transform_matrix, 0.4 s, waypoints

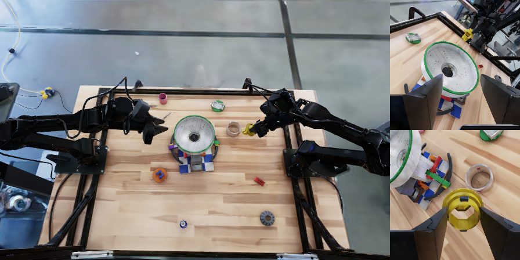R 102 -241 157, 9 61 -79, 59 -67 -45, 37. L 69 124 239, 15 -88 -45, -79 -38 48, 46. Camera -314 6 1024, 42 0 -91, 1 -100 1
right matrix: 0.802 0.591 0.086 0.102 0.427 -0.669 0.609 -0.241 0.417 -0.452 -0.789 0.157; gripper: 0.037
left matrix: 0.590 -0.793 0.151 0.069 -0.284 -0.380 -0.880 0.124 0.755 0.477 -0.450 0.239; gripper: 0.046

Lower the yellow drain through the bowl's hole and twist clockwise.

right matrix: 0.743 0.660 0.108 0.121 0.205 -0.379 0.902 -0.185 0.637 -0.649 -0.417 0.208; gripper: 0.000
left matrix: 0.786 -0.516 0.341 0.087 0.122 -0.411 -0.903 0.063 0.607 0.751 -0.260 0.259
